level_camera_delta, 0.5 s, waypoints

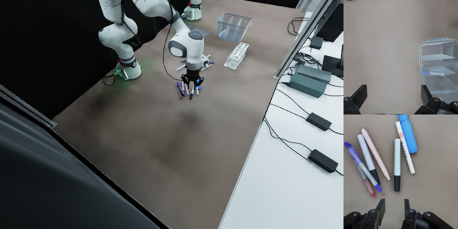R 88 744 704, -1 100 0, 96 1 -29, 35. L 670 384 1560, 3 100 6, -61 7 -79, 88. Camera 862, -5 83 55, 100 6 0

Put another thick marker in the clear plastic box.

R498598500500500500501
